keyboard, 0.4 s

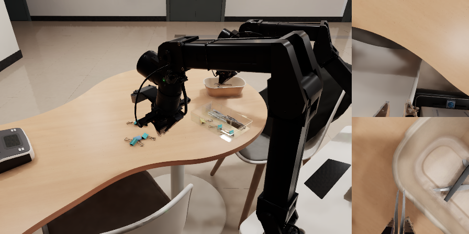R 190 479 1025, -31 93 18, 66 7 75, 8. L -38 424 596, -18 97 18, 72 0 69, 14. Camera 565, 0 53 85, 100 0 0

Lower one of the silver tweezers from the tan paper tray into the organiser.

R> a13 s57 i5 e2 l5 x8
